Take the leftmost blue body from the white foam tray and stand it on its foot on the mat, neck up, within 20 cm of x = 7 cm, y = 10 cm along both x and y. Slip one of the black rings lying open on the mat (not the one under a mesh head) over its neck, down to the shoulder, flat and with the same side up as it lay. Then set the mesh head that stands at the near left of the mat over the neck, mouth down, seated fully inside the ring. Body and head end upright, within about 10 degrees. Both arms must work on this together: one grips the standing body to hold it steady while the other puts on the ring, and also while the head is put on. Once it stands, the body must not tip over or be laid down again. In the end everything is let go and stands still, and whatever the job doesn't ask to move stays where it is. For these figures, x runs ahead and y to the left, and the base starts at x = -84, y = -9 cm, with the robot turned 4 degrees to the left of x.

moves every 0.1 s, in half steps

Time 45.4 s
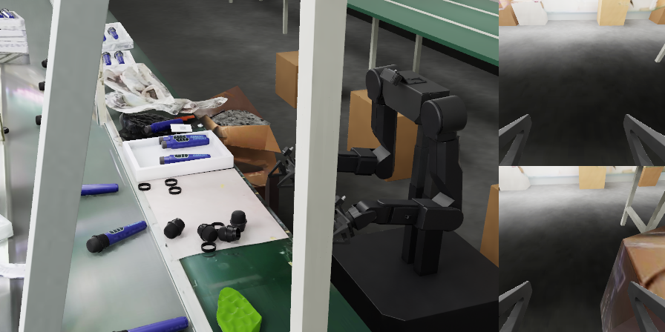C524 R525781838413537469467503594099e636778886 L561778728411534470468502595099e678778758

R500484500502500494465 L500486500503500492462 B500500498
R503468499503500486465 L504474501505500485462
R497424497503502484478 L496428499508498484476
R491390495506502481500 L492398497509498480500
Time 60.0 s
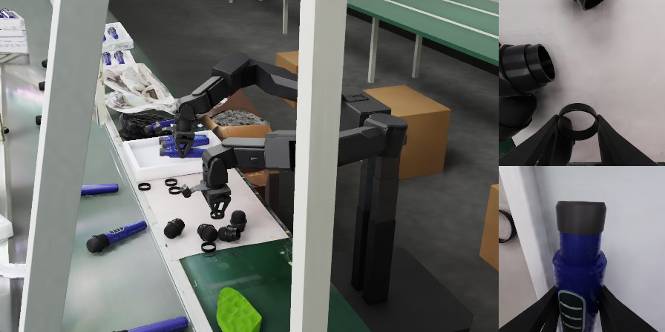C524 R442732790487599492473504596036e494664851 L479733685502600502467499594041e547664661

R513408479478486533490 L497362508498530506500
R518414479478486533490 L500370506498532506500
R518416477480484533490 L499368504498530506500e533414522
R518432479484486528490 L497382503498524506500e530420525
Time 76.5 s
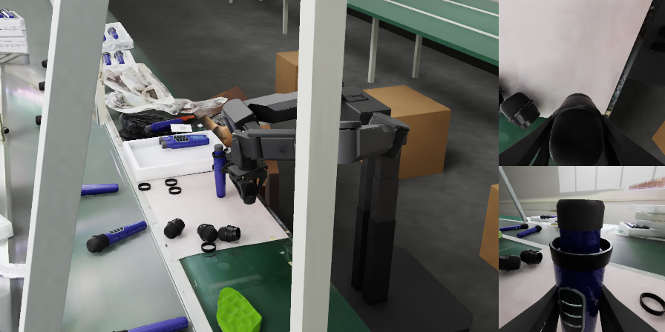C524 R477721735436498423423500564036e488706838 L504722689506600506583491555047e567654651

L462380538503484505500
L457388553504486506500e485424556
L456394561505486504500e479426563
L452406562499486504500
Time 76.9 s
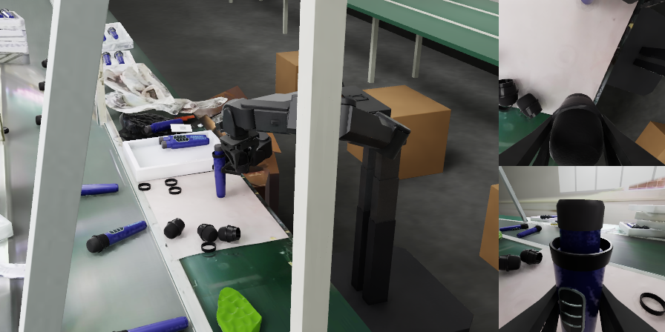C524 R477721735436498423423500564036e488707838 L497701702507599512576487564047e563641661

L450418572503486503500
L456430567503488503500
L460434562502490507500
L464440555503490505500
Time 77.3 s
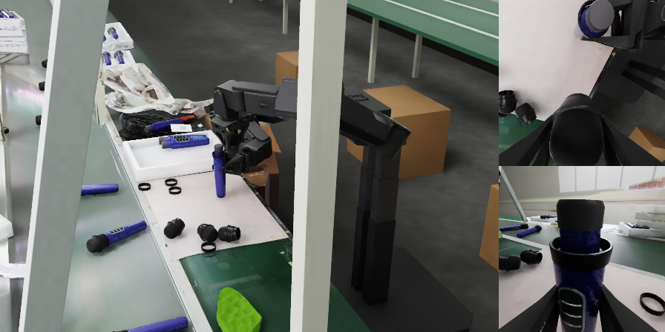C524 R477721735436498423423500564036e488707838 L490692716508599515570484569047e556635671

L465450560503490503500
L463454566505490504500
L464458568505490504500e468500538
L465468566505490504500e466510531
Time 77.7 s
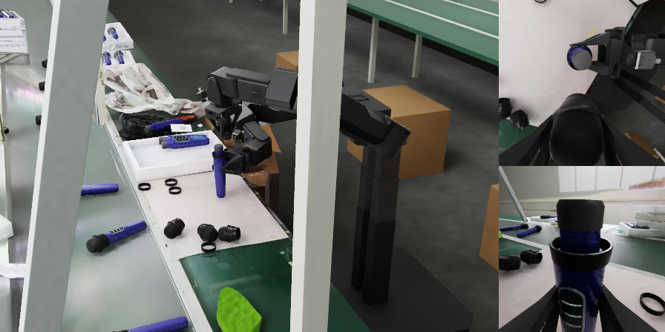C524 R477721735436498423423500564036e488707838 L484685728506598518566483574047e551634680

L466486569508492503500
L472508558505492497500
L482502534503494499500e477518513
L487512506e484526490
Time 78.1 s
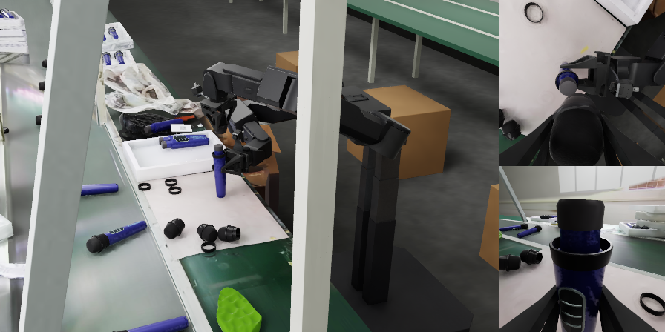C524 R477721735436498423423500564036e488707838 L481686738505598519563482576047e545636685

L490524503
L493528496
L494520492
L498512493
